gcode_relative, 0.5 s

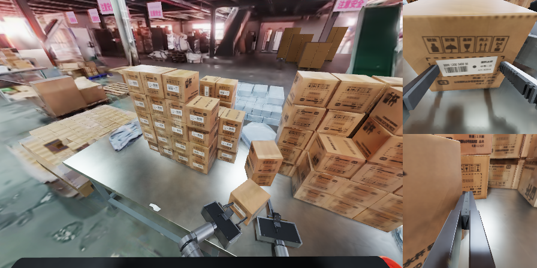R 503 -345 67, 98 -18 -6, -18 -98 -1, 0. L 455 -177 72, 52 -74 -42, -82 -57 1, 78. Base. Head 0 36. Camera 141 -1 754, 81 0 -58, 0 -100 0

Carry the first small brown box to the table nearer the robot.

T1 G91 G1 X0.0 Y-8.2 Z2.0 A0.1 B0.0 C-0.1 S0.0
T2 G91 G1 X-1.6 Y1.8 Z1.7 A0.0 B0.1 C-0.3 S76.0
